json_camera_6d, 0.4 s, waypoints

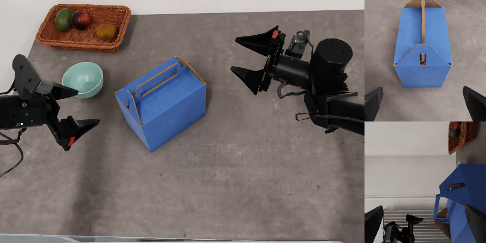R 125 -145 631, -91 -33 25, 5 50 86, 87. L -201 -27 572, 64 -10 76, 60 67 -43, 87. Camera 710, -5 -50 -87
{"right": {"position": [0.125, -0.145, 0.631], "rotation": [0.414, -0.797, 0.440, 0.054, 0.504, 0.862], "gripper": 0.087}, "left": {"position": [-0.201, -0.027, 0.572], "rotation": [0.470, -0.733, -0.491, 0.604, 0.673, -0.426], "gripper": 0.087}}

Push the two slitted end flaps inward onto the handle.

{"done": true}
